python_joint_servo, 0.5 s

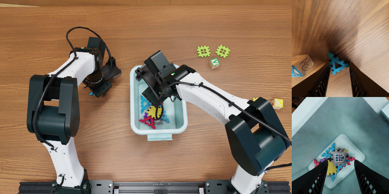R joints 37 108 73 -36 -4 -10, 330 9 78, 23 25 -94, 74 -68 0, 59. L joints -6 119 76 -49 -3 41, 362 219 15, -1 5 -100, -73 -69 -3, 42. Camera 13 33 896, 34 1 -94, 0 -100 -1
right.servo_j([0.653, 1.882, 1.283, -0.631, -0.063, -0.174])
right.gripper.move(0.059)
left.servo_j([-0.098, 2.077, 1.334, -0.847, -0.058, 0.708])
left.gripper.move(0.042)

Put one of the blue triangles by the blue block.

right.servo_j([0.656, 1.886, 1.277, -0.623, -0.069, -0.174])
right.gripper.move(0.060)
left.gripper.move(0.038)
